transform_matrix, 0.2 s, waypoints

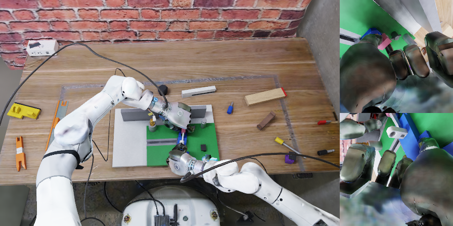R 396 -43 56, 49 -8 -87, -17 -99 -1, 33, tips 41 -140 240, 42 -185 242, 32 -140 150, 53 -143 142, 67 -149 120. L 497 -57 67, -3 -17 -99, -8 -98 17, 10, tips -2 156 232, -5 180 234, 4 149 142, 22 154 132, 41 162 118. Camera 0 22 1123, 48 -2 -88, -5 -100 0
right matrix: 0.855 -0.170 0.491 0.396 -0.152 -0.985 -0.076 -0.043 0.496 -0.010 -0.868 0.056; gripper: 0.033; thumb: 0.041 -0.140 0.240; index: 0.042 -0.185 0.242; middle: 0.032 -0.140 0.150; ring: 0.053 -0.143 0.142; little: 0.067 -0.149 0.120
left matrix: 0.996 -0.082 -0.029 0.497 -0.086 -0.982 -0.169 -0.057 -0.014 0.171 -0.985 0.067; gripper: 0.010; thumb: -0.002 0.156 0.232; index: -0.005 0.180 0.234; middle: 0.004 0.149 0.142; ring: 0.022 0.154 0.132; little: 0.041 0.162 0.118

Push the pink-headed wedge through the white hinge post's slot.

right matrix: 0.854 -0.170 0.491 0.396 -0.153 -0.985 -0.076 -0.043 0.497 -0.010 -0.868 0.056; gripper: 0.000; index: 0.042 -0.185 0.241
left matrix: 0.996 -0.082 -0.029 0.489 -0.085 -0.982 -0.170 -0.055 -0.015 0.172 -0.985 0.067; gripper: 0.000; thumb: -0.003 0.155 0.233; index: -0.004 0.179 0.234
